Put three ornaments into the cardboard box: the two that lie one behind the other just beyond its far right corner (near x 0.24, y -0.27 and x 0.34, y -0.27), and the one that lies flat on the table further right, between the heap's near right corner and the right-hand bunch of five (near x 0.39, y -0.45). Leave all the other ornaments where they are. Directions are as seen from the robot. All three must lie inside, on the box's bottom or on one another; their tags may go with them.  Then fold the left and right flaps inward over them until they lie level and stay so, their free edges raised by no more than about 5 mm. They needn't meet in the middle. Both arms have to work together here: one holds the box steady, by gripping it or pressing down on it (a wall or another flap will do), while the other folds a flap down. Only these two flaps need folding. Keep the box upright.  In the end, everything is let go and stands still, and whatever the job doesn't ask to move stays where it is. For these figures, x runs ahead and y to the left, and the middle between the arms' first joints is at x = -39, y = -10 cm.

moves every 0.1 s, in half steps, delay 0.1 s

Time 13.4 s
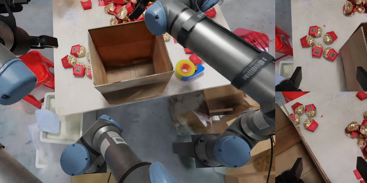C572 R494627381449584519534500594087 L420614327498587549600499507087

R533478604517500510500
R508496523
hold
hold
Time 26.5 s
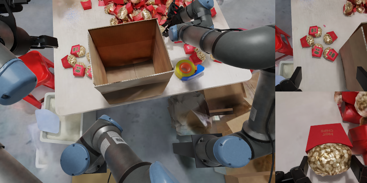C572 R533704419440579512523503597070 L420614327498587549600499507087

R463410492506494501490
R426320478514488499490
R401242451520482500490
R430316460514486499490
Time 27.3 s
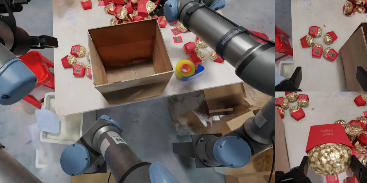C572 R512644404437576514508488599070 L420614327498587549600499507087

R472356419512488501490
R473348413512488501490
R490432459506494501490
R497486490
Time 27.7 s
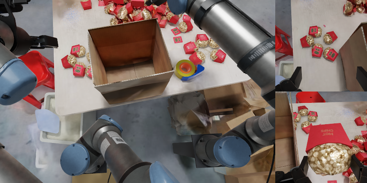C572 R507619390435574515501481598070 L420614327498587549600499507087

hold
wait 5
R481512468496494496490
R446546386492478483490
R416588284485456468490
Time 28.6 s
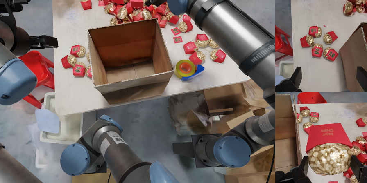C572 R505620386436576513498482598070 L420614327498587549600499507087

R422614218484442460490
R458576308489460473490
R485564336493466475490
R500546387496476481490
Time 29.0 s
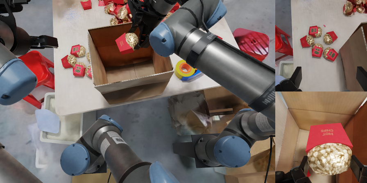C572 R493635347452587490468494595070 L420614327498587549600499507087

R498538403496478485490
R502510478498494496490
hold
hold
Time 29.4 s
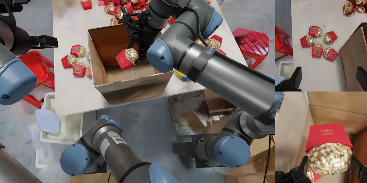C572 R493640333459590483458498591070 L420614327498587549600499507087

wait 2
R497518506499500494490
R494566517496502477490
R493630531495502457490
R498686540495500437490
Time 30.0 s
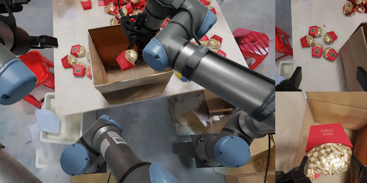C572 R493648335467593483459503591070 L420614327498587549600499507087

R508712539496496425490
R519714532496492421490
R526690525498490427490
R526652517500488440490
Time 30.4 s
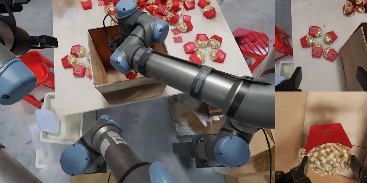C572 R495684342512597480463523590070 L420614327498587549600499507087

R519596510502492460490
R510544503502496482490
R502510500
hold
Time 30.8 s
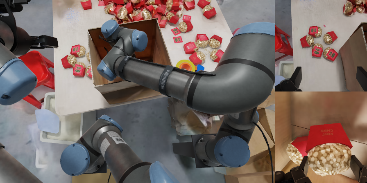C572 R498700344534592482465531589070 L420614327498587549600499507087

hold
hold
R500500498500500500514
R500498498500500500512
R500498498500500500512
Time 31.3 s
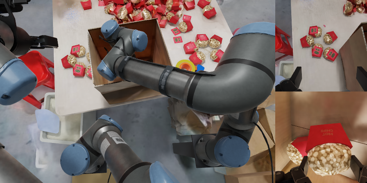C572 R498701344534592481465531589072 L420614327498587549600499507087

R498498500500500500506
hold
hold
hold
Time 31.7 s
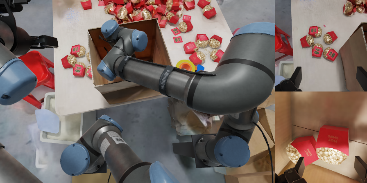C572 R498700344534592481465531589081 L420614327498587549600499507087

hold
hold
R491438491493496511500
R482296464478488538500
R487160432469482563500
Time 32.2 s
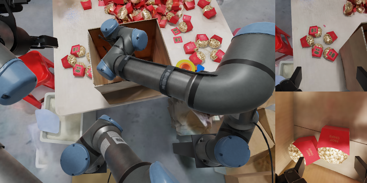C572 R497694342531593479463532587081 L420614327498587549600499507087

R498240445479486548500
R511322453486490535500
R508436481495496513500
R505446487497498510500
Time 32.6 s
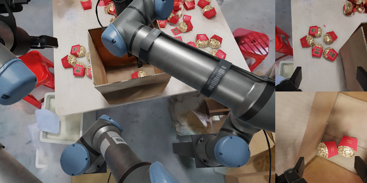C572 R497648332505594467446530579081 L420614327498587549600499507087

hold
hold
hold
hold
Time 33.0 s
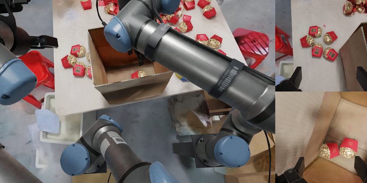C572 R497648332505595468446530579081 L420614327498587549600499507087

R505492513496502504500
R519470544484506514500
R539438589471514527500
R561412625464522540500
R574402639465526547500
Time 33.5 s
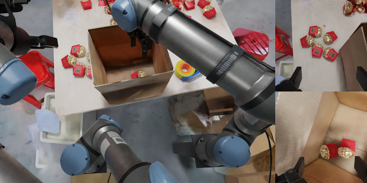C572 R501641342493590457447533578081 L420614327498587549600499507087

R577410627475524546500
R559436591486518535500
R532470544494510517500
R509494511
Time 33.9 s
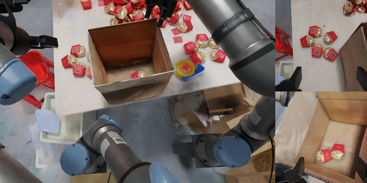C572 R513626362466578448449532580081 L420614327498587549600499507087

hold
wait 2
R507514525502502502500
R529552590503506506500
R567608678509514513500
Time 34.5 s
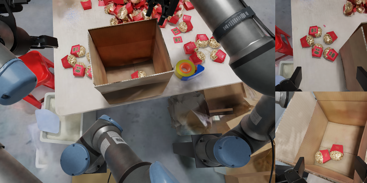C572 R514628366463577448450531581081 L420614327498587549600499507087

R622666750512522519500
R598622677510516515500
R639652686512518515500
R688688695518520518500
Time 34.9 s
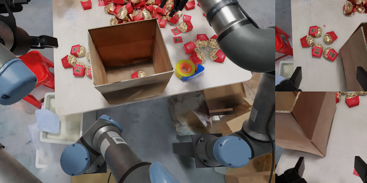C572 R531651401451576457456521587081 L420614327498587549600499507087

R673668671514520516500
R685668634515518514500
R699672614517518512500
R679652598515514510500
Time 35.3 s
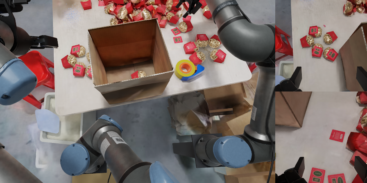C572 R570688434438574474468506594081 L420614327498587549600499507087

R639616557511512507500
R591576532508508505500
R578566526506506503500
R519516506
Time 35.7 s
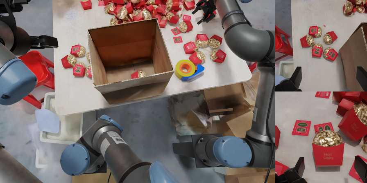C572 R589704441434573481473500596081 L420614327498587549600499507087

hold
hold
hold
R496512500500500500496
R494524499
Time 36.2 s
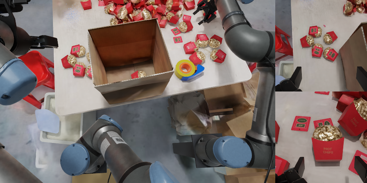C572 R590705442435573481473500596081 L420614327498587549600499507087

R490532499
R490532499
R490526499
R492526497
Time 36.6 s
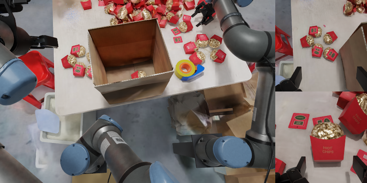C572 R589711442435573481473500596077 L420614327498587549600499507087

R490528497
R490526497
R490522497
R490518497
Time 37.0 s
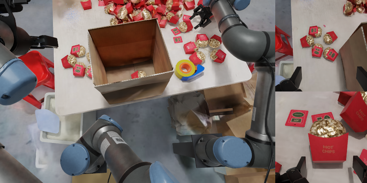C572 R587715441435573481473500596077 L420614327498587549600499507087

R490516497
R492512499
R496508498500500500466
R498504498500500500466
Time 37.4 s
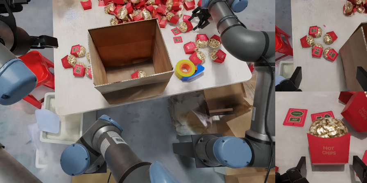C572 R586717441435573481473500596077 L420614327498587549600499507087

R498502498500500500466
R498498502500500500481
R498498502500500500484
R500498502500500500484
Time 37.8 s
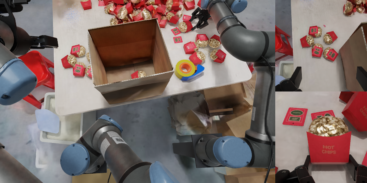C572 R586718441435573481473500596060 L420614327498587549600499507087

R502488500500502500484
R504476500
R506464501
R508460503
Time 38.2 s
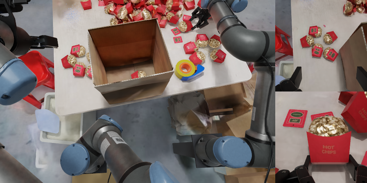C572 R585716441435573481473501596060 L420614327498587549600499507087

R510460503
R508460503
R508460503
R508460505
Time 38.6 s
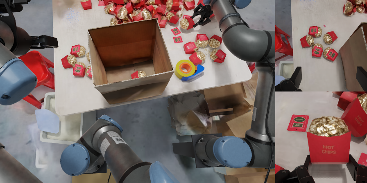C572 R587710441434573481473501596060 L420614327498587549600499507087

R508470503
R506480503
R504490500
R502494500
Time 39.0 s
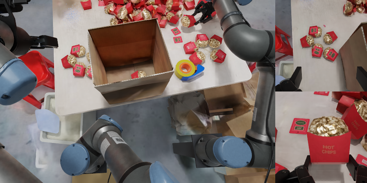C572 R587707441435573481473501596060 L420614327498587549600499507087

R502494502
R502494502
R502494502
R502496500
R502496500
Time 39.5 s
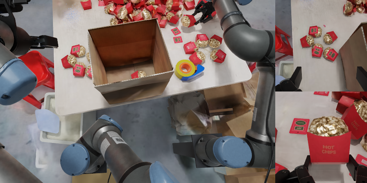C572 R587706441435573482473500596060 L420614327498587549600499507087

R502496500
R502496500
R502496500
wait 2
R481476494498498500490
R426412478494498495490
R351326448487498489490
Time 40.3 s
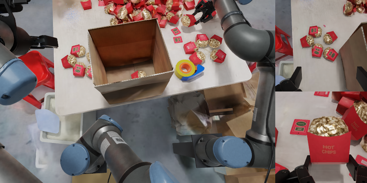C572 R586703441435573481473501596060 L420614327498587549600499507087

R291254405482498484490
R355328424487498489490
R352320394487498487490
R348306359488498485490
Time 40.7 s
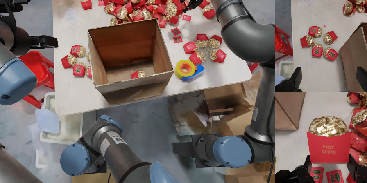C572 R556668427441576473473512595060 L420614327498587549600499507087

R365326373489498487490
R397350374491498489490
R418380381491500489490
R417376372491500489490
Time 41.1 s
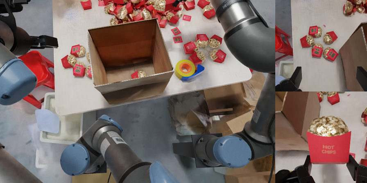C572 R535639405448579468473520594060 L420614327498587549600499507087

R466446440497500494490
R492488485
hold
R498502500
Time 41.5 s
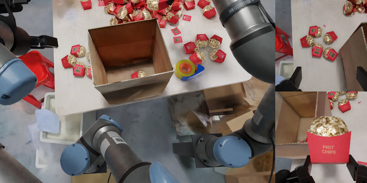C572 R528627393451580466474524594060 L420614327498587549600499507087

R498502502
hold
hold
hold
hold
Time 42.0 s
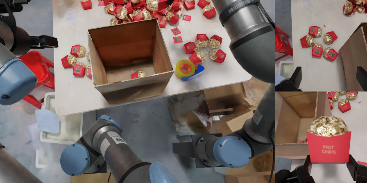C572 R528627393451580466474524594060 L420614327498587549600499507087

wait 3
R482498480502498496490
R437494431508494483490
R392486364517492470490
R371480317528492463490
R384482305534496467490
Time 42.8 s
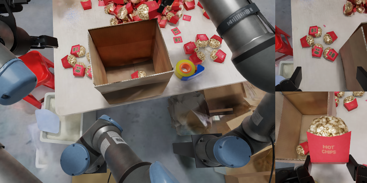C572 R515627378462588470473521594059 L420614327498587549600499507087

R412486330533500475490
R448492384524502486490
R480496446513502495490
R496498485
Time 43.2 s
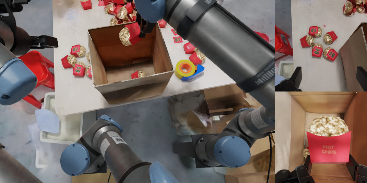C572 R500625351476596486474508596059 L420614327498587549600499507087

hold
hold
hold
R487548493497502492490
R455668471491502467490
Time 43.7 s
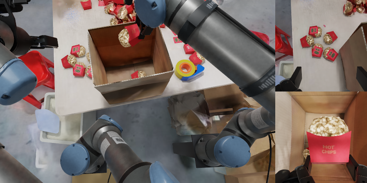C572 R499626350476596487475507597059 L420614327498587549600499507087

R435810431489504436490
R452744441491502449490
R479756417500502444490
R506742410506498444490
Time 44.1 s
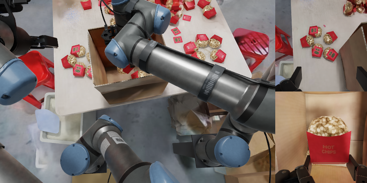C572 R491666340505598482480518596059 L420614327498587549600499507087

R509714416505498450490
R515616453505498472490
R508540485503500490490
R507532487501498492490
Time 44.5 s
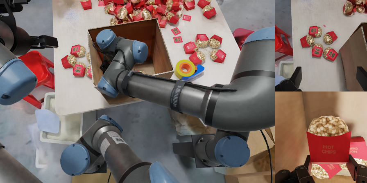C572 R492698328530594485484520597059 L420614327498587549600499507087

hold
hold
hold
R500500502500500500514
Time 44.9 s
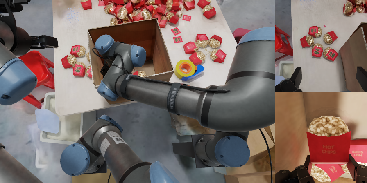C572 R493700327531594486484520597059 L420614327498587549600499507087

R500498500500500500512
R500498500500500500512
R500500500500500500505
hold
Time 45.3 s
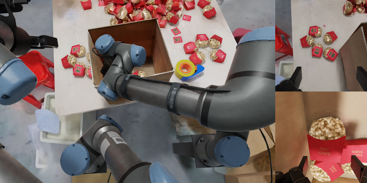C572 R493700327531594486484520597072 L420614327498587549600499507087

hold
hold
hold
hold
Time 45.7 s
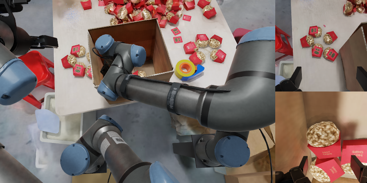C572 R493700327531594486484520597071 L420614327498587549600499507087

R507472513497502508500
R523402547491506529500
R553304588488508557500
R591226610492506578500
R571304572498502554500
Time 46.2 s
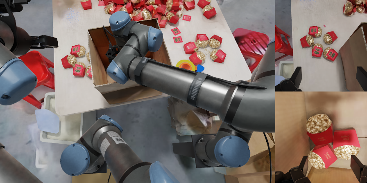C572 R498678337509597480482522596071 L420614327498587549600499507087

R587302556506500553500
R592310538513498550500
R603300537515500552500
R549404511510500523500
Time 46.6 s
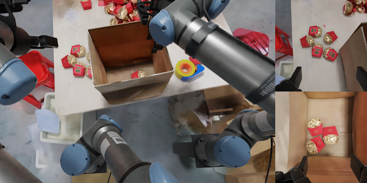C572 R515640348474595484477510597071 L420614327498587549600499507087

R512478501
hold
hold
hold
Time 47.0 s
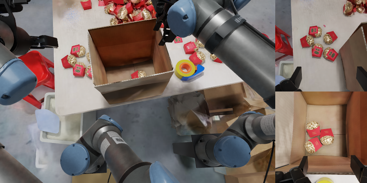C572 R519632349468594487476506597071 L420614327498587549600499507087

hold
R538502506501500506500
R603510515504500517500
R631514516508500521500
R586510509506500515500
R526502503
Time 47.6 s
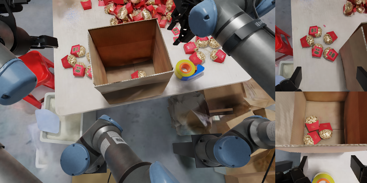C572 R534634351460591489476501597071 L420614327498587549600499507087

hold
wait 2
L506504503496500498500
L523516509489498491500
L547534515476496483500
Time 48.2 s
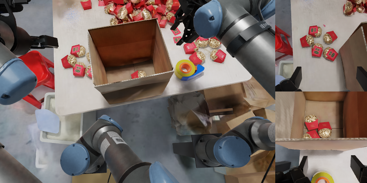C572 R536634351459591490476500597071 L420614327498588548600498508087

L570548520464492480500
L588558521456492483500
L599562519453490491500
L601562515452492499500
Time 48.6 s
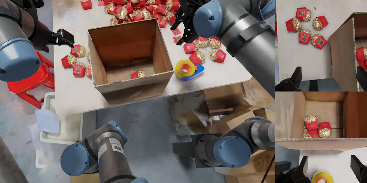C572 R536634351459591490476500597071 L433623330506596527598489514087

L593554510457492505500
L578544508467496509500
L552528504479498508500
L524512503491500505500
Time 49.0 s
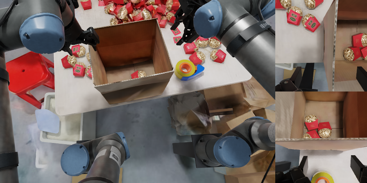C572 R536634351459591490476500597071 L449632332503600503598496520087

L506502501
hold
hold
hold
